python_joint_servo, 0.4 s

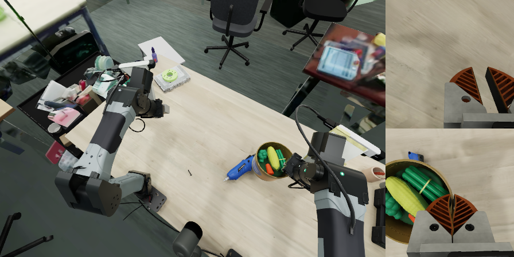R joints 15 85 86 -67 6 22, 339 -182 208, 40 0 -92, -13 -99 -6, 4. L joints 24 68 69 -65 5 -11, 262 345 206, 44 11 -89, 52 -84 15, 20. Camera 3 -5 807, 40 29 -87, 57 -82 0
right.servo_j([0.254, 1.489, 1.494, -1.172, 0.103, 0.380])
right.gripper.move(0.004)
left.servo_j([0.415, 1.191, 1.206, -1.130, 0.081, -0.197])
left.gripper.move(0.020)

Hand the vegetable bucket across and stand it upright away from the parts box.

right.servo_j([-0.010, 1.380, 1.374, -1.160, -0.016, 0.145])
right.gripper.move(0.000)
left.servo_j([0.685, 1.264, 1.170, -1.163, 0.130, -0.036])
